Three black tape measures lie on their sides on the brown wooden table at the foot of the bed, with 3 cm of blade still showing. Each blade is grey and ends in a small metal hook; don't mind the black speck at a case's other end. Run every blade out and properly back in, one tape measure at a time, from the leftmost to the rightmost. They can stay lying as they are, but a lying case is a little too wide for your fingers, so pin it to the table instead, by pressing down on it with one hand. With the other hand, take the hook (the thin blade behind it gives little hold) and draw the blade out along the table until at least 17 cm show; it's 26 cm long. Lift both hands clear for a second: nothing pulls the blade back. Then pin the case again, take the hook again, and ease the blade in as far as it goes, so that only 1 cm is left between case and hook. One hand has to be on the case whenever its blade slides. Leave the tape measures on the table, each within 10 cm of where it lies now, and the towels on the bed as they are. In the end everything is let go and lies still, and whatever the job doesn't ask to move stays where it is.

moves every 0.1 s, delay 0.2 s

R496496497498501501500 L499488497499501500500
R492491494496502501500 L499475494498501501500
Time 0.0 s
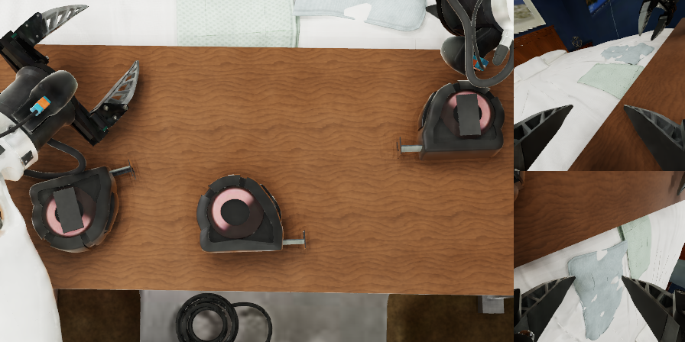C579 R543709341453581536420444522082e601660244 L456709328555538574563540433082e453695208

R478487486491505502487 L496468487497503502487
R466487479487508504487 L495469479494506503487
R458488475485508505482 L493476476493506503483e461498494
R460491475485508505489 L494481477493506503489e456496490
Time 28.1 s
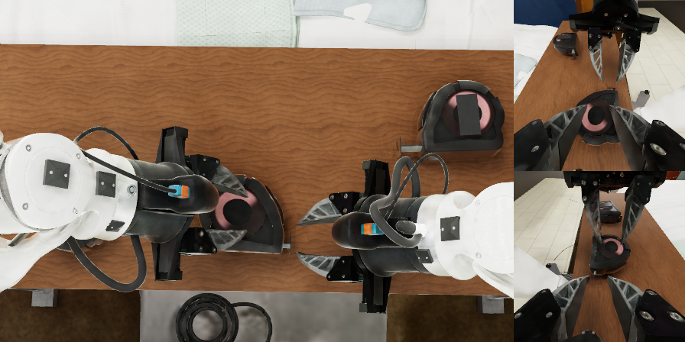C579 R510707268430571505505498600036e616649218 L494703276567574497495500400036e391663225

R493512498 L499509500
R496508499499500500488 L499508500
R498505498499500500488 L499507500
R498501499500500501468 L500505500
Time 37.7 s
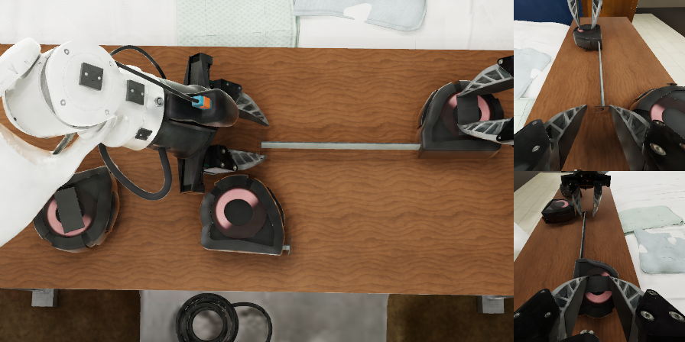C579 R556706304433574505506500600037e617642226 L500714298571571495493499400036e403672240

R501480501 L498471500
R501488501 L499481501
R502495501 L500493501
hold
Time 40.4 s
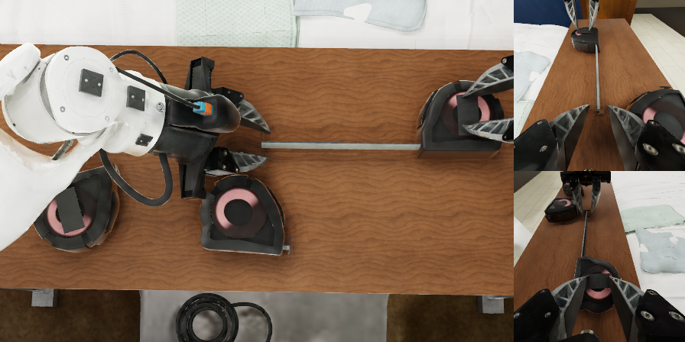C579 R557706303433574502504500600037e616643227 L501713296571570495493500400028e403672239

R499505499 L499502501500500501475
R499505499 L499502501500500500486
R499504499 L499502501500499500487
R499504499 L499501501500499500487
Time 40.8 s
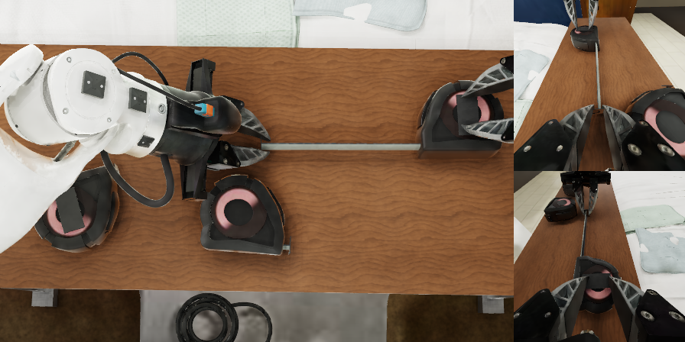C579 R557706304433574503504500600037e616643227 L501713296571570495493500400014e403672239

R499505499 L508501501
R499505499 L517500500
R499505499e501496502 L528500500
R499505499e501496502 L534500500
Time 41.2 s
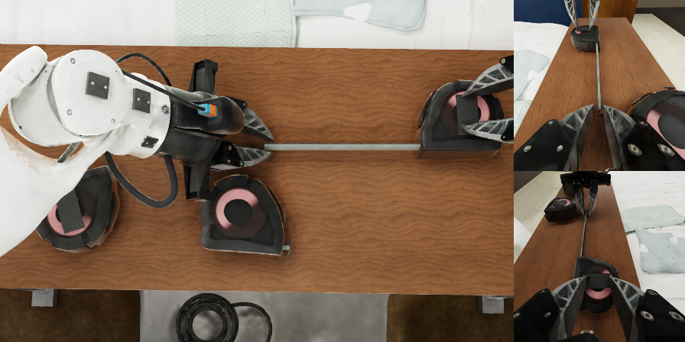C579 R557706304433574503504500600037e616643227 L503714296571570495494500400014e404673239

R499505498 L532500500
R499505498 L532500500
R499505498 L535500500
R499505498 L534500499
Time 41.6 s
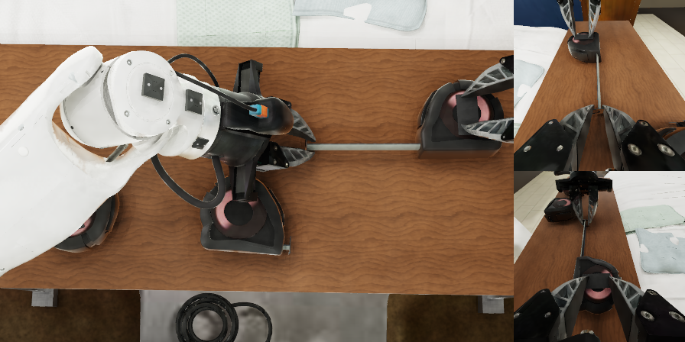C579 R557706304433574503504500600037e616642227 L515714296571570496494500400014e412677243

R499505499 L534500499e528510509
R499505498 L535501499e531510509
R499505498 L531501499
R499505498 L527501499
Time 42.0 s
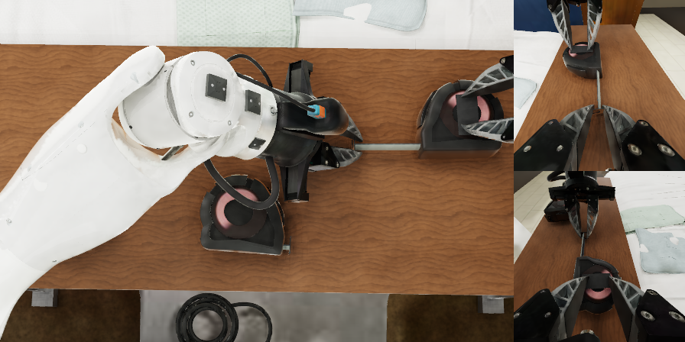C579 R557706304433574503504500600037e616642227 L529713296571570496494500400014e422681248

R499505498 L526501499
R499504498 L522501498
R499504498 L516501498
R499505498 L511501498
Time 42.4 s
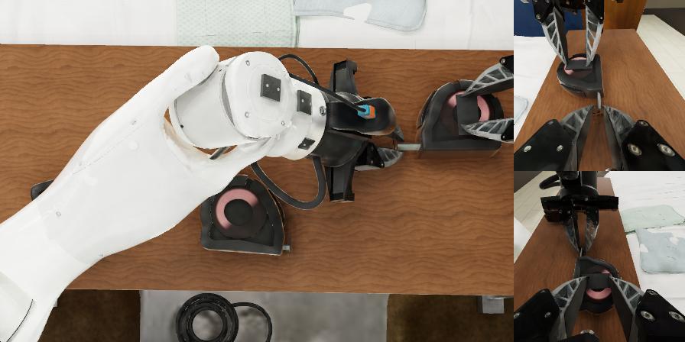C579 R557706304433574503504500600037e616642227 L540713296571570496494500400014e431683250

R499505498 L509501498
R499504498 L505501498
R499504498 L503501498
R499505498 L503501498500501500514
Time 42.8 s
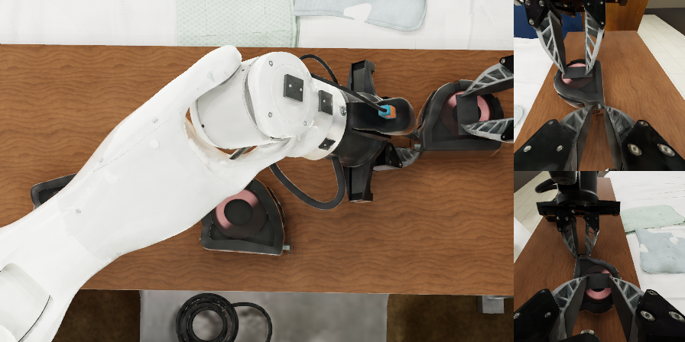C579 R557706304433574503504500600037e616642227 L544713295571570496494500400014e434683252

R499505498 L503501498500501500509
R499504498 L503501498500501500507
R499504498 L503501500
R499505498 L503500500
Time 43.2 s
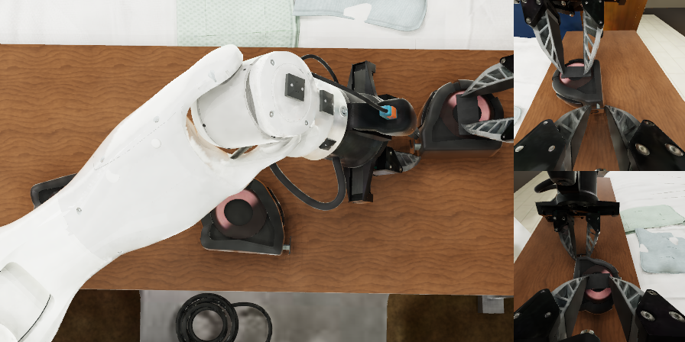C579 R557706304433574503504500600037e616642227 L544713295571571495494500400021e435683252

R499505498 L503500499
R499503498 L498497499500498500500
R499501498 L494495499500496500500
R499495498 L490488499500498499515
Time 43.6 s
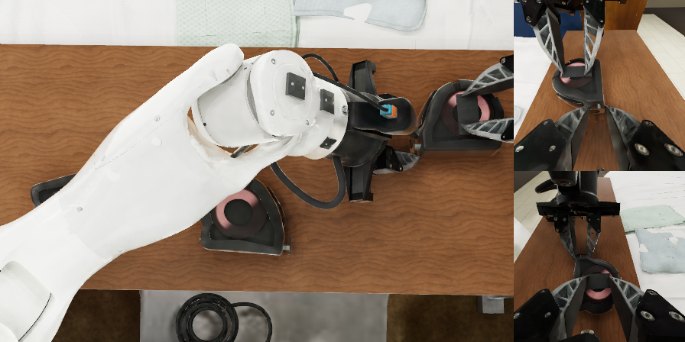C579 R557706304433574503504500600037e617642227 L544714295570571496494500400021e434683252

R499488498 L490483500500500499515
R505478500501499500528 L488475501500500498537
R512472500501499500528 L486470501501500497530e491499497
R518471501501500500534 L482468502501500496534e488499496
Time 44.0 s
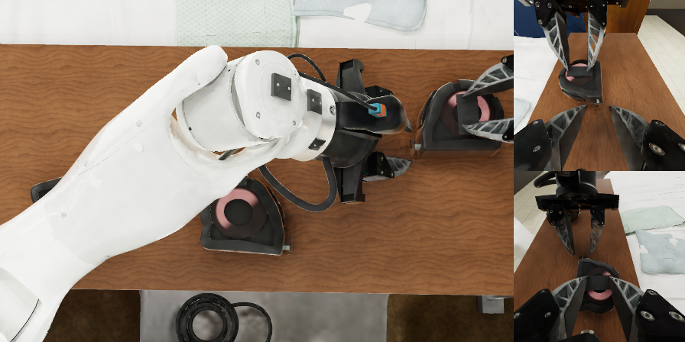C579 R557703303433574502504501600042e617640227 L540709295571570497497499400041e432683251

R519472501501500500519 L481469501500500495519
R516479501501500499510 L484476501500500497510
R512485501 L489482500501500498500
R506492500 L495490500
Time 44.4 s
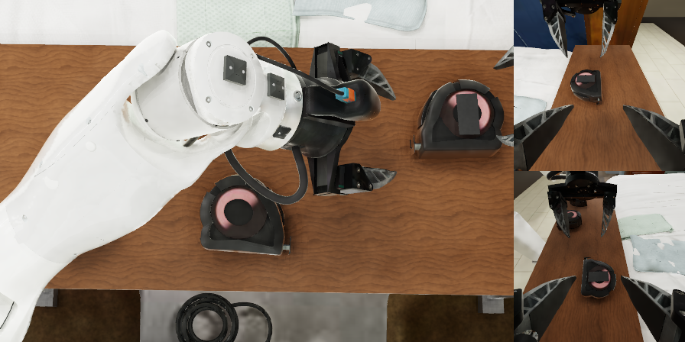C579 R563692303433574502503500600080e618636225 L533697295574567497497499400080e427682250

R502497501e501494501 L498496500
hold
hold
hold
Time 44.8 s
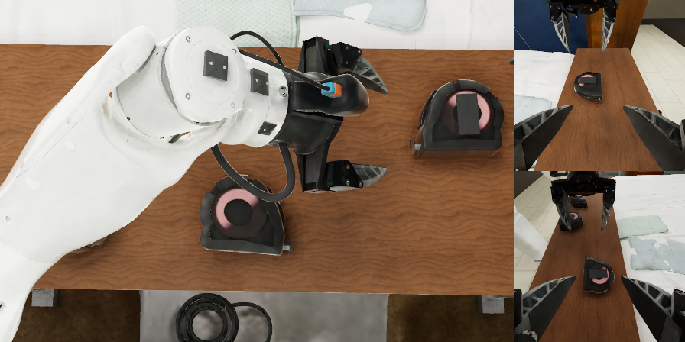C579 R565689303433574502503500600080e619634225 L531694296575566498497500400081e425681250

hold
hold
hold
hold
hold
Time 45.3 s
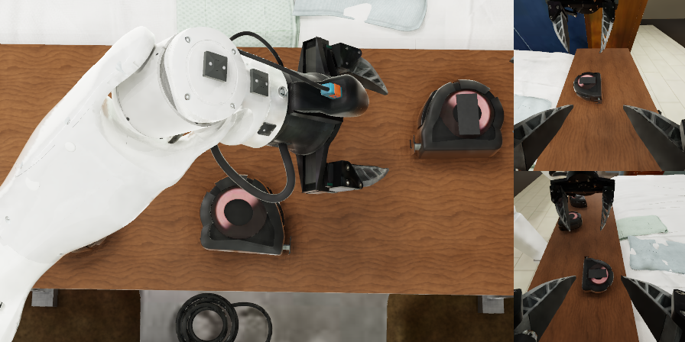C579 R565689303433575502503500600080e619633225 L531694295575566497497500400081e425681250

hold
hold
hold
hold
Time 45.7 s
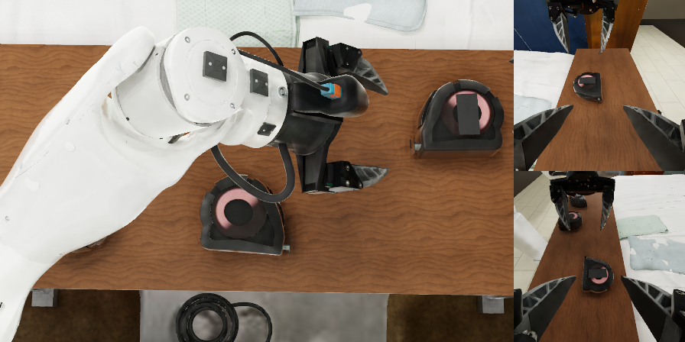C579 R565689303433575502503500600080e619633225 L531694295575566497496500400081e425681250

hold
hold
hold
hold
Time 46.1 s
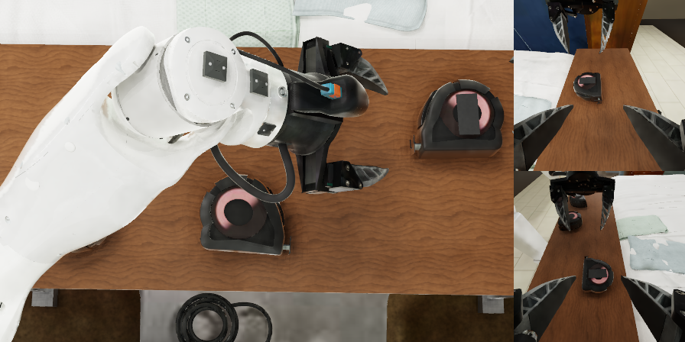C579 R565689303433575502503500600080e619633225 L531694295575566497496500400081e425681250

hold
hold
hold
hold
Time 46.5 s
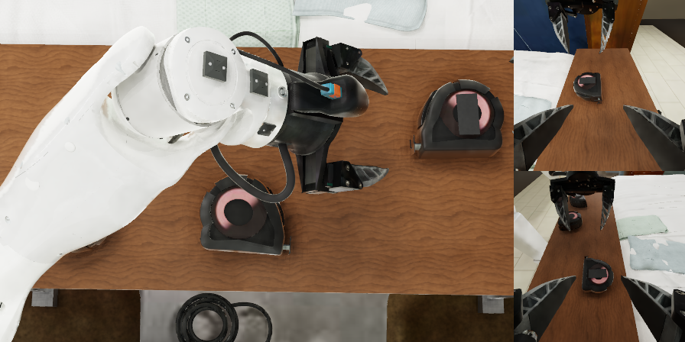C579 R565689303433575502503500600080e619633225 L531694295575566497496500400081e425681250

done
